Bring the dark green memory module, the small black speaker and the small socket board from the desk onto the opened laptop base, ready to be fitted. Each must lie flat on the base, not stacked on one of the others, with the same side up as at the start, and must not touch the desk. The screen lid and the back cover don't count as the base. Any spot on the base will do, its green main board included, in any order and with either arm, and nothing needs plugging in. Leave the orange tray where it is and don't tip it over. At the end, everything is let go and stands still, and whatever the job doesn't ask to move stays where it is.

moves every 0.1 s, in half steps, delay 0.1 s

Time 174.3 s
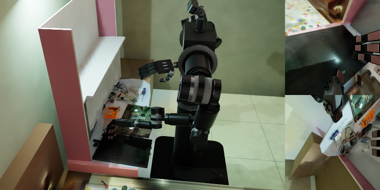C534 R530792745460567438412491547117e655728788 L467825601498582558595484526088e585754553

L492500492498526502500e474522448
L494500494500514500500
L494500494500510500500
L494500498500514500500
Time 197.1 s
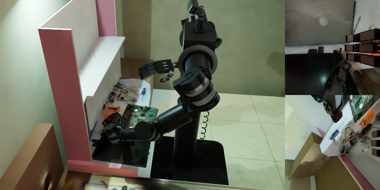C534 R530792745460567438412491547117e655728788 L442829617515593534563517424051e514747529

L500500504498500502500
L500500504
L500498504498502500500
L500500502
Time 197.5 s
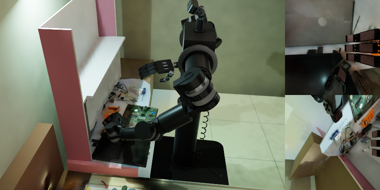C534 R530792745460567438412491547117e655728788 L443829618515593533563517424051e513747529

L498500502
L498498504500502502500
L500498504
L500500504498500502500
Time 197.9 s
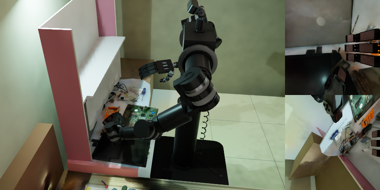C534 R530792745460567438412491547117e655728788 L443829619515594532561516423051e513747531

L500500504
L500500504498502500500
L500500504
L498498504
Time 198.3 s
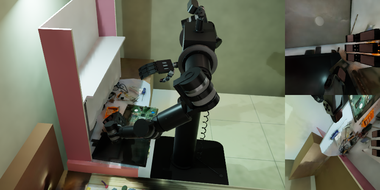C534 R530792745460567438412491547117e655728788 L443829620515594530561515422051e512746532

L500498504498502502500
L500498504
L500500504
L500500504
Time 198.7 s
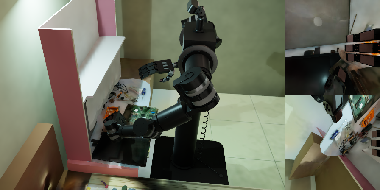C534 R530792745460567438412491547117e655728788 L443829621515594529560515421051e512746533

L500500504498502500500
L500500506
L498498506
hold
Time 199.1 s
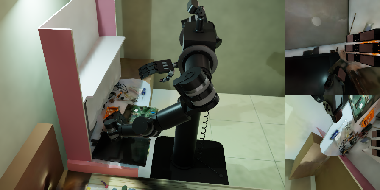C534 R530792745460567438412491547117e655728788 L443829622516595528559514421051e511745534

hold
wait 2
L502498498
L504498496
L504500496
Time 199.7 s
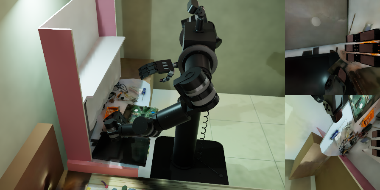C534 R530792745460567438412491547117e655728788 L443829622516595528559514420051e511745534

L502500496
L502500496
L502500496
hold
